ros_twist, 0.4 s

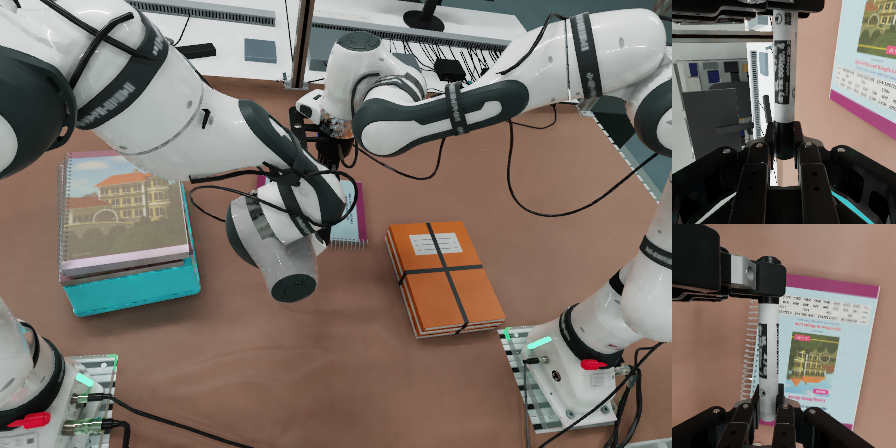R 373 9 172, 1 2 -100, 100 0 1, 16. L 370 111 185, 94 -2 -35, -35 1 -94, 18. Camera -251 201 865, 58 -23 -78, -14 -97 18

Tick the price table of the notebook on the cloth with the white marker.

right_twist: {linear: {x: -0.002, y: -0.030, z: 0.001}, angular: {x: 0.01, y: 0.01, z: -0.01}}
right_gripper: {position: 0.000}
left_twist: {linear: {x: 0.001, y: 0.028, z: -0.003}, angular: {x: 0.00, y: 0.00, z: 0.00}}
left_gripper: {position: 0.000}
